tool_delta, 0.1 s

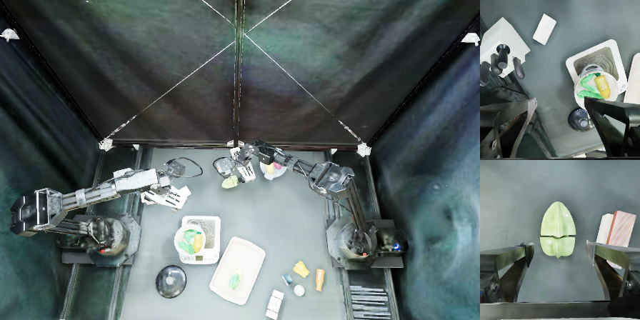R 10 1154 477, -34 93 -17, -43 1 90, 59. L -223 980 296, -1 100 -1, 91 0 -42, 60. Camera 1217, 2 90 43, 100 -3 0

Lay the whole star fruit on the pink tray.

R501498502500500500501 L500500500500500500499
